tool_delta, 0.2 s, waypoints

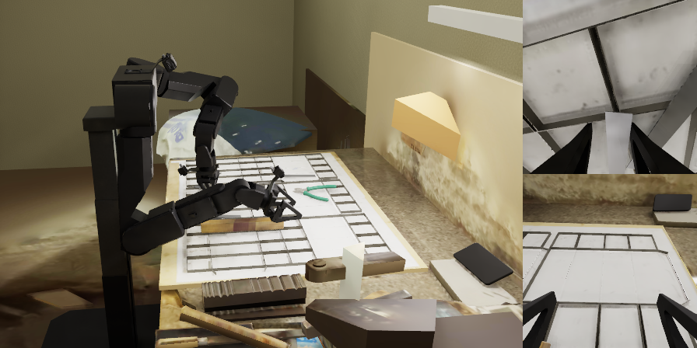R 97 673 1546, 92 37 10, 12 -2 -99, 100. L -183 772 1921, 9 100 -1, 12 0 99, 37. Camera 781, 0 34 94, 100 0 0

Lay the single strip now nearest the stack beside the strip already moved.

R500500500500500500499 L499503505499501498501
